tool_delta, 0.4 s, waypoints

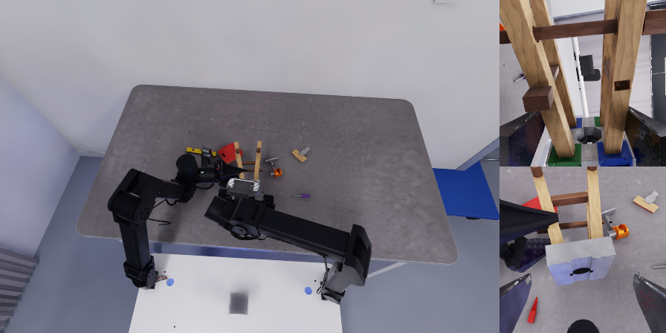R -4 771 354, 11 63 76, 99 0 -15, 86. L -31 825 449, 100 0 3, 0 -99 -13, 65. Camera 973, 0 86 50, 100 0 0

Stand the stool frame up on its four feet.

R500500500500500500502 L497502502500496463459
